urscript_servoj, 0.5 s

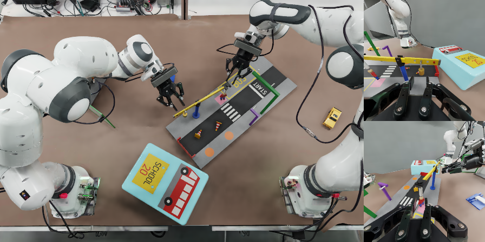R joints 0 46 20 -87 29 88 -141, 453 -206 139, -75 45 -49, 51 86 2, 26. L joints -48 35 14 -105 -66 97 144, 322 41 132, -69 -56 -46, -63 78 -1, 35. Camera -80 21 1045, 34 1 -94, 0 -100 -1
servoj([-0.0061, 0.7982, 0.3534, -1.5166, 0.5140, 1.5323, -2.4542]) # right
rq_move(177) # right
servoj([-0.8350, 0.6155, 0.2510, -1.8383, -1.1472, 1.6935, 2.5075]) # left
rq_move(148) # left

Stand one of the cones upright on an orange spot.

servoj([0.0029, 0.8411, 0.3495, -1.4605, 0.4819, 1.5144, -2.4440]) # right
rq_move(178) # right
servoj([-0.8164, 0.6609, 0.2524, -1.7759, -1.1031, 1.6595, 2.5202]) # left
rq_move(147) # left
